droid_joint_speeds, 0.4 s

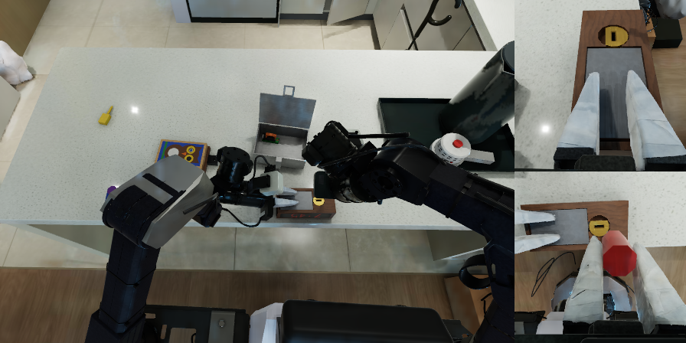R joints 46 117 -101 58 -18 45, 308 -73 149, 34 0 -94, 0 -100 0, 19. L joints -29 128 -45 -53 -52 32, 310 4 56, 4 -95 -32, -100 -3 -3, 17. Camera 72 74 691, 43 2 -90, 4 -100 0

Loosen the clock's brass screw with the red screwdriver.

[0.03, 0.02, 0.09, -0.11, 0.00, -0.03, 1.00, 0.00, -0.01, 0.00, 0.04, 0.01, 0.00, 0.83]
